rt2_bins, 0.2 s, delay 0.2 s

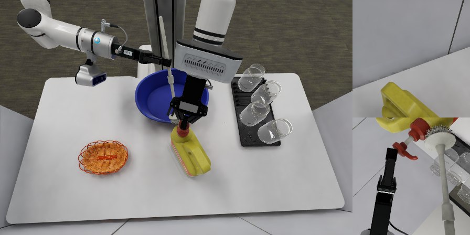R 355 6 299, 22 96 -14, -71 6 -70, 15. L 515 46 253, 54 -20 -82, -34 -94 0, 0. Camera 648 13 650, -36 3 -93, 4 100 2

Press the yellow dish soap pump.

0 128 128 128 128 128 128 255 128 134 134 128 127 128 255
